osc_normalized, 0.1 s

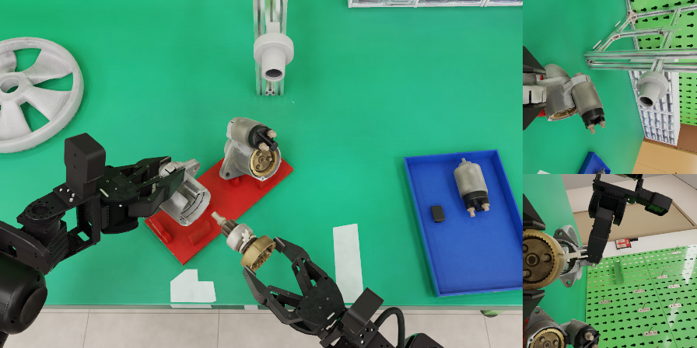R 388 21 148, 66 74 9, 75 -65 -15, 61. L 516 171 191, 68 -62 -40, -65 -76 7, 28. Camera 155 3 885, 46 3 -89, 2 -100 -2

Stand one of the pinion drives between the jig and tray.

[0.002, -0.001, 0.011, 0.050, -0.039, -0.002, 0.62, 0.093, 0.148, -0.036, 0.089, 0.086, 0.047, 1.00]
